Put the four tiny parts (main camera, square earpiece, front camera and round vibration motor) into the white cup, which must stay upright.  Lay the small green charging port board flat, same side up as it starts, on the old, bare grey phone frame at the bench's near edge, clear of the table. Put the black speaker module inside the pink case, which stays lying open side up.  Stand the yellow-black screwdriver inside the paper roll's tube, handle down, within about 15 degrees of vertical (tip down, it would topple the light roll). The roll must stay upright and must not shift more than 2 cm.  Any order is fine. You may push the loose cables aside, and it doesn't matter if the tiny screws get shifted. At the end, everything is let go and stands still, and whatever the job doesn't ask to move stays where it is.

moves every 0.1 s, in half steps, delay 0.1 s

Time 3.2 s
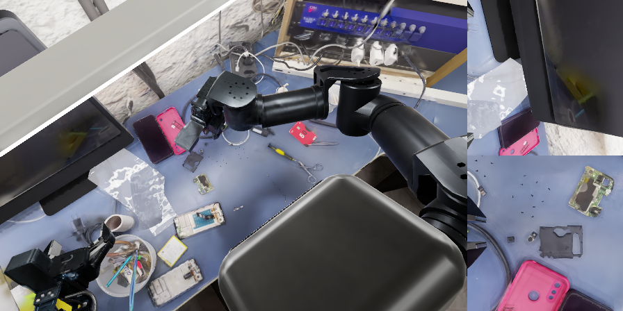C574 R483696326497600496415500552022e566626314 L413656254475557578595498532107e477648159

R486508496504490498500
R489506498504492498500
R490504501504492498500
R489504498503492499500
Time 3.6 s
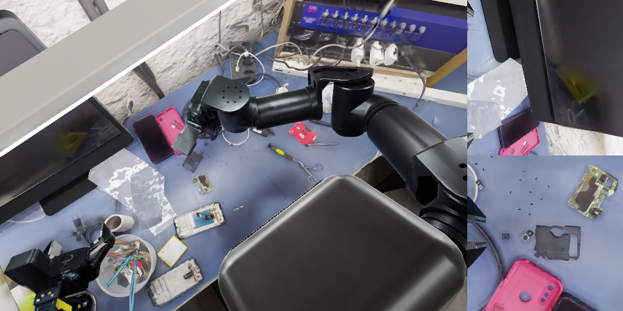C574 R481698325499600498411500546022e563626314 L413656254475557578595498532107e477648159

R489504498503494499500
R489506498504494498500
R491504499503496499500
R496500500
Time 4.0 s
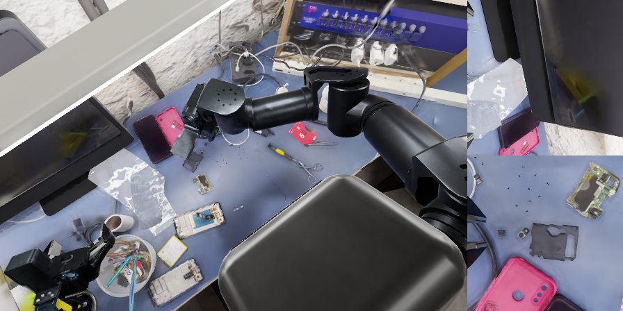C574 R479699324500600500410500543022e561626313 L413656254475557578595498532107e477648159

hold
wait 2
R496512495
R494524487
R495532478
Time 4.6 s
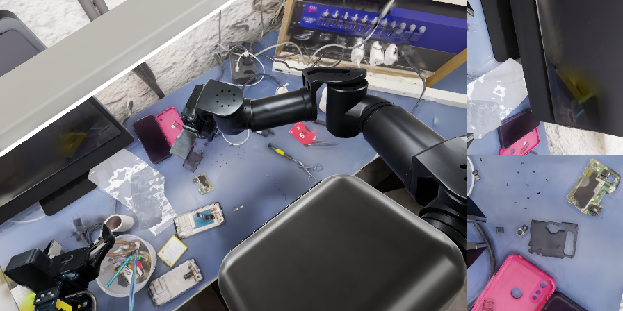C574 R478700324499600500410499543022e560627312 L413656254475557578595498532107e477648159

R495530478
R496526483
R497522486
R499514490
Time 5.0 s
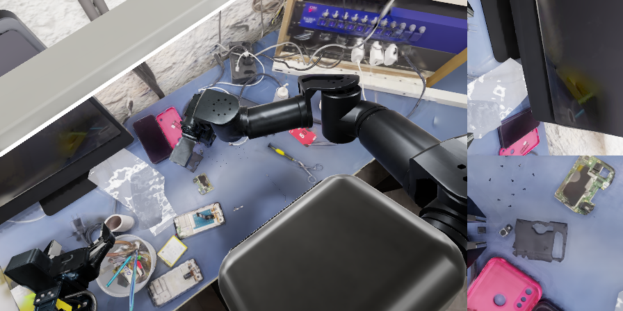C574 R476705321499600500409499543022e558628310 L413656254475557578595498532107e477648159

R501512494
R502514497
R502516497
R502510497
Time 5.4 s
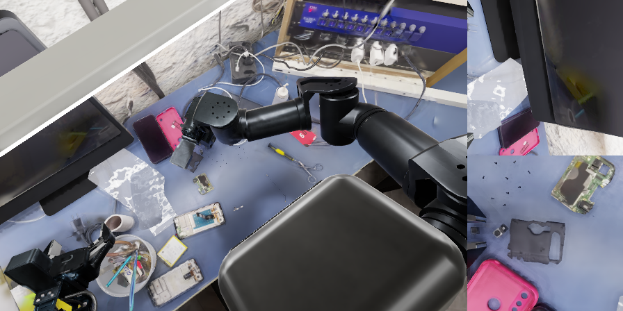C574 R476707320499600500410499543022e558629309 L413656254475557578595498532107e477648159

R502510497
R501512498
R502514497
R502508497
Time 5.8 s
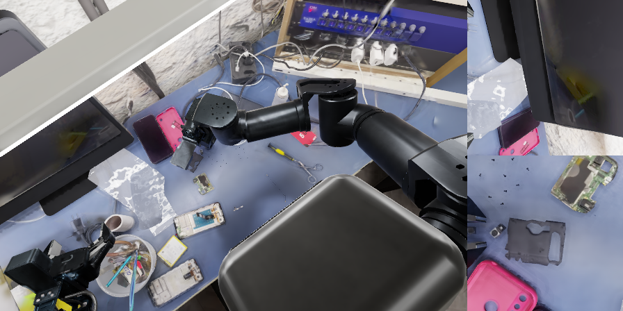C574 R476708321499600500410499543022e557630309 L413656254475557578595498532107e477648159

R502506497
R502506497
R502506497
R502506497
R503506495
R503506495
R502506497
R502506497
R502506497
R503506495
R503506495
R502506497
R502504497
R503502495
R503502495501498498478
R502502497501498498478
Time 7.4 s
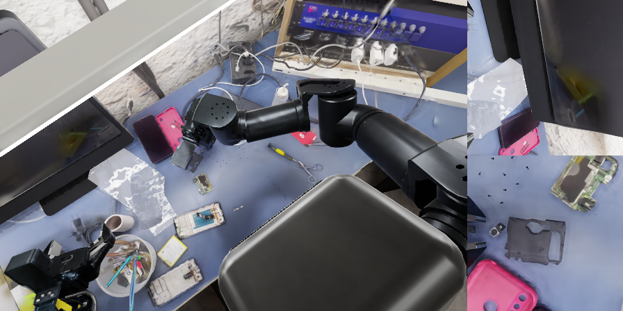C574 R476708320500600500409500542013e557630309 L413656254475557578595498532107e477648159

R502504497500500500488
R503502502500500500494
R504500500500500500494
R503498499500500500494
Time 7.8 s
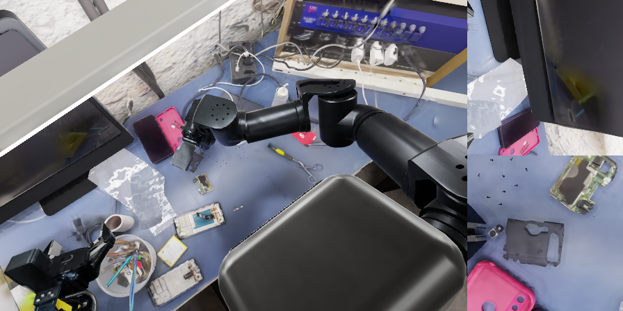C574 R477708320500600501409499542008e558630309 L413656254475557578595498532107e477648159

hold
hold
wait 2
R502484501
R500466500
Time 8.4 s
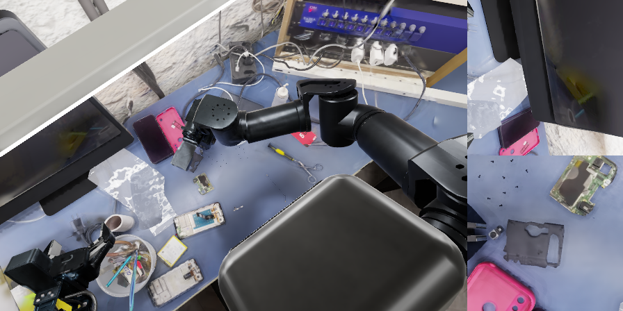C574 R477707320500600500409500542008e559629309 L413656254475557578595498532107e477648159

R504446505
R509434508
R534446514502502501494
R553460517502504501494
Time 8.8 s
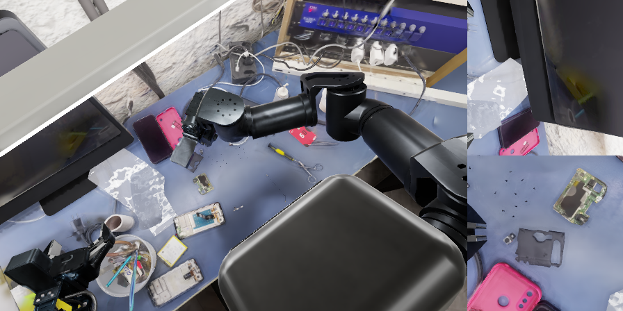C574 R480696320500600500409500542008e564627313 L413656254475557578595498532107e477648159

R562470518500506500494
R566478515
R568482516500504500494
R572486517
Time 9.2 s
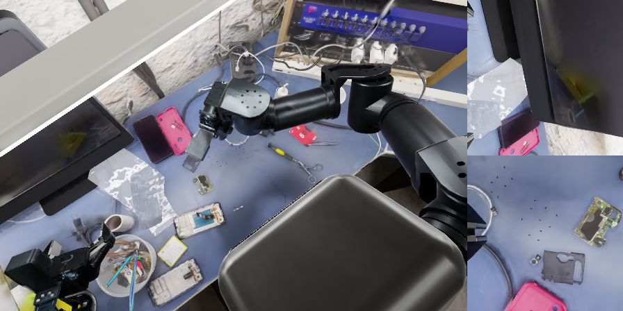C574 R494691324500600501411500545008e576625316 L413656254475557578595498532107e477648159

R546492510e542480512
R546492510500504500494e542478512
R556482516
R570480520500504500494
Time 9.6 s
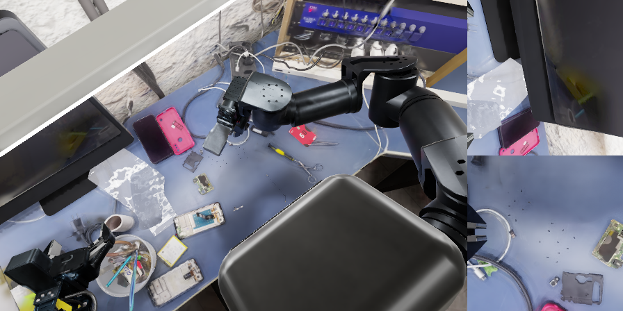C574 R506688327500600500412500548008e588621318 L413656254475557578595498532107e477648159

R545490511
R543492510500504500494
R557486510
R572484517501504498494
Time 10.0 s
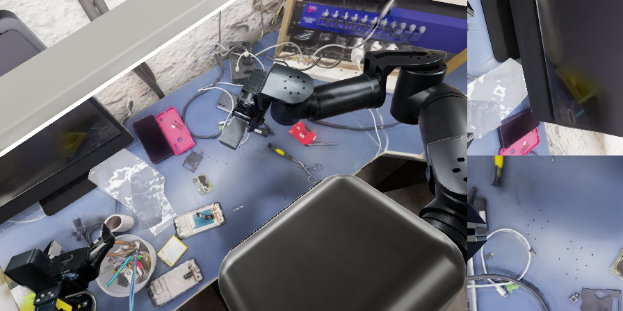C574 R517686329500600500413500550008e598617318 L413656254475557578595498532107e477648159

R545490511
R544490509500504500494
R557486510
R572484517500504500494
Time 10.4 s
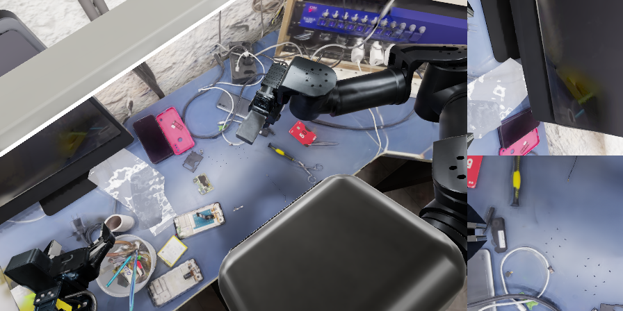C574 R528683331500600500414500552008e608612317 L413656254475557578595498532107e477648159

R545490511
R544490513501504498494
R557488514
R572486521500504500494
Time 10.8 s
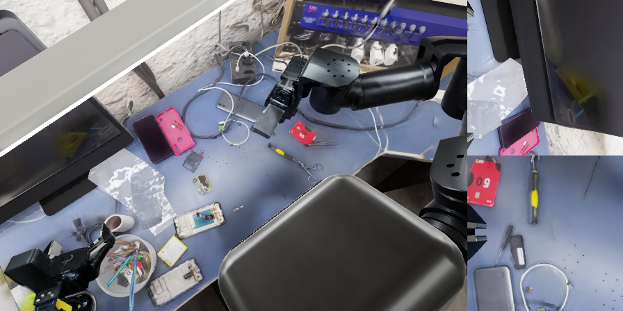C574 R539681334500600500416500554008e617605314 L413656254475557578595498532107e477648159

R545492514
R546494517501504498494
R556496521
R570494532501504498494
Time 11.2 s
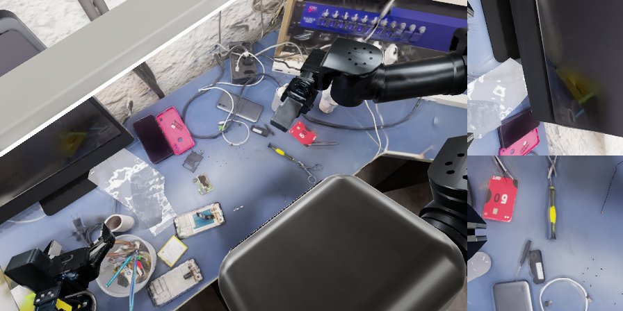C574 R549680338500600500417500555008e625598312 L413656254475557578595498532107e477648159

R546496521
R546498524501504498494
R555502530500504500494
R571502542501506498494
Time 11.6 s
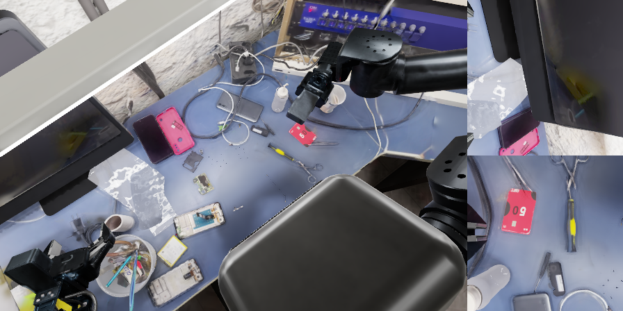C574 R558679342500600500418500557008e629592309 L413656254475557578595498532107e477648159

R543500525
R544500528501504498494
R551502532500504500494
R565502539501506498494
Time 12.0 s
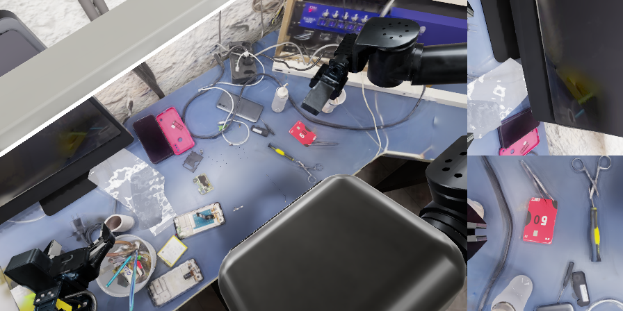C574 R567679348500600500419500559008e632586307 L413656254475557578595498532107e477648159

R543502525
R537502521
R532504517
R535502520
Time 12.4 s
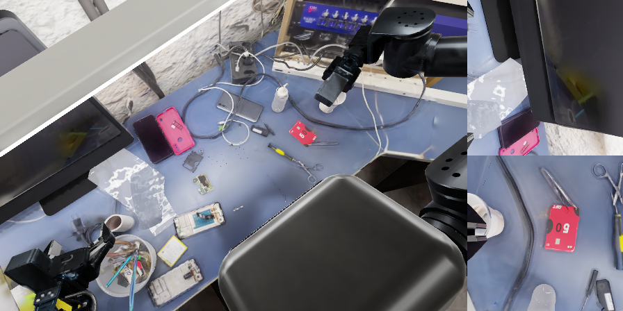C574 R576680353500600500420500560008e634583305 L413656254475557578595498532107e477648159

R526502514
R523502512
R518502509
R515502507
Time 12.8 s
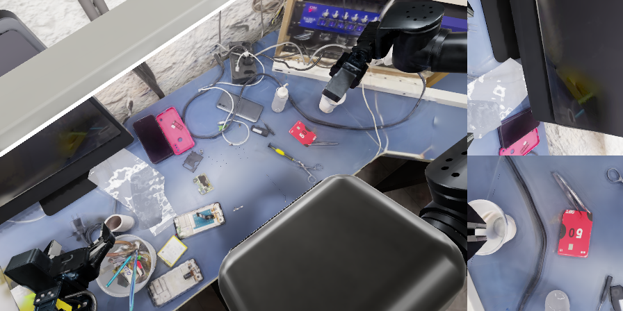C574 R580680355500600500420500560008e635582305 L413656254475557578595498532107e477648159

R513502506
R511502505
R510502506
R510502506
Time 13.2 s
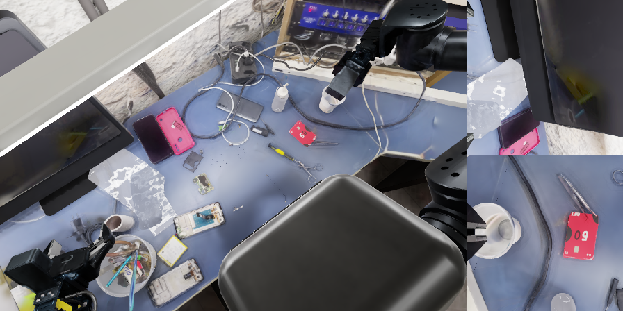C574 R582680357500600501420500560008e635582305 L413656254475557578595498532107e477648159

R510500504
R506500501
hold
hold
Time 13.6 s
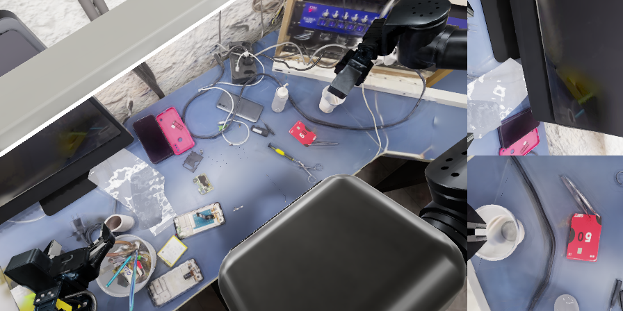C574 R583680357500600501420500560008e635582305 L413656254475557578595498532107e477648159

hold
R498514496
R494524491
R492536490
R494544491
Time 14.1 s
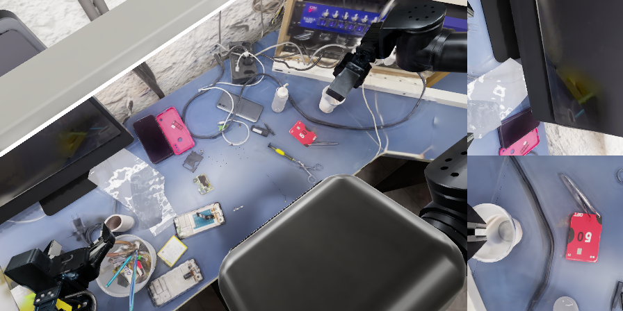C574 R582684356500600501420500560008e634583305 L413656254475557578595498532107e477648159

R499544494
R499538497
R500532500
R498520499
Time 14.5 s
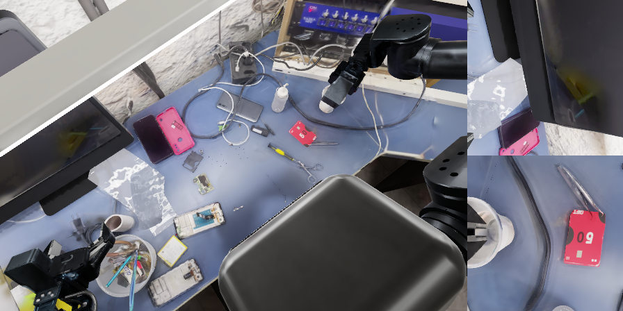C574 R582692356500600500420500560008e633587307 L413656254475557578595498532107e477648159

R498516499
R500516500
R501516498
R498514499
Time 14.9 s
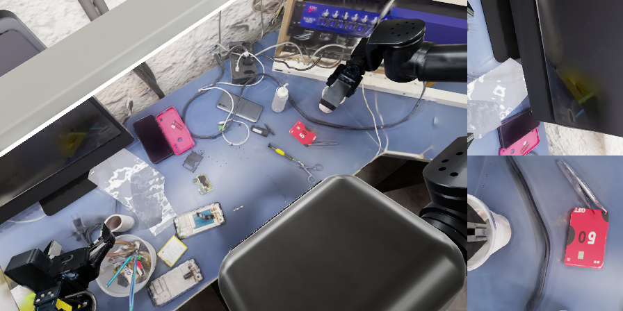C574 R582695356500600500420500560008e632589307 L413656254475557578595498532107e477648159

R498512499
R498512499
R498512499
R498512499
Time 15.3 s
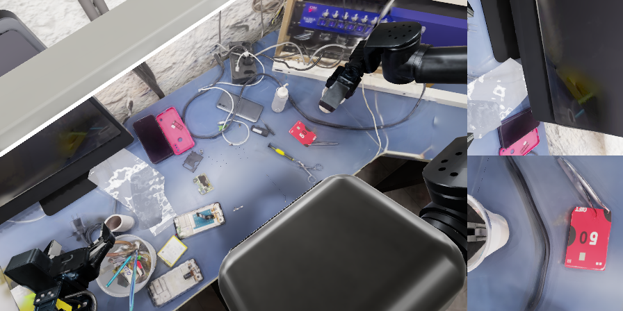C574 R582697356500600500420500560008e632590307 L413656254475557578595498532107e477648159

R498508499500500500514
R498504499500500500507
hold
hold
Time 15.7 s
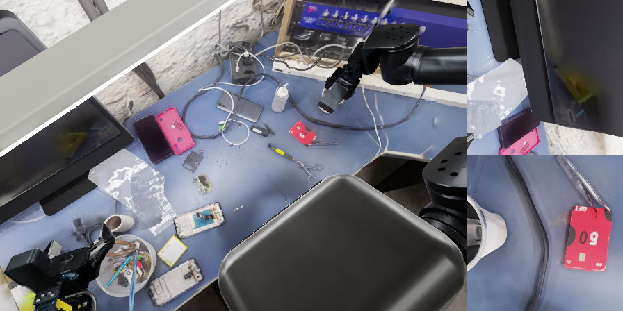C574 R582698355500600500420500560015e631591307 L413656254475557578595498532107e477648159

hold
hold
hold
hold
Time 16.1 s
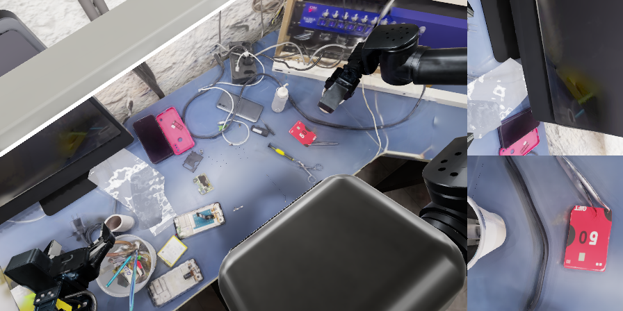C574 R581698355500600500420500560015e631591307 L413656254475557578595498532107e477648159

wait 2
R500486500
R500472500
R501454503
R499444506
R492424502
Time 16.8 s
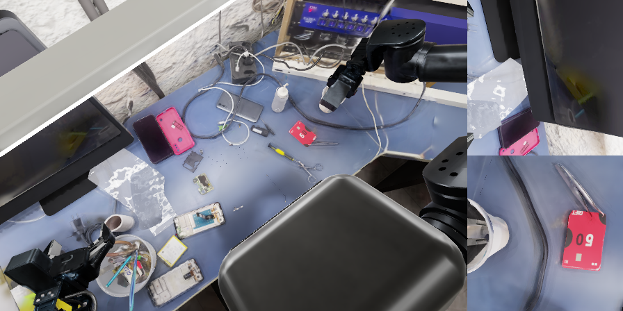C574 R582691355501600500420501560015e633587306 L413656254475557578595498532107e477648159

R483408497
R461436487503502502500
R442470476503506502500
R433488463
